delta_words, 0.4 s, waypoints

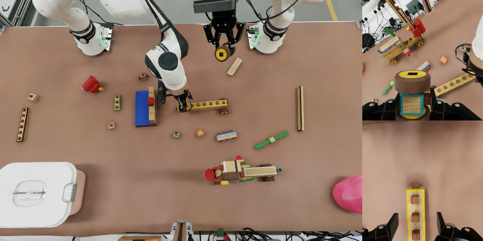R 0 871 417, 16 99 1, -1 -1 100, 64. L 140 541 462, 11 81 -58, -84 38 37, 43. Camera 933, -2 94 35, 100 2 0

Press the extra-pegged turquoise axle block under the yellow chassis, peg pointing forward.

R right 13 down 27 near 3 tipnear 1 tipright 1 open 1 L right 0 tipaway 0 close 40
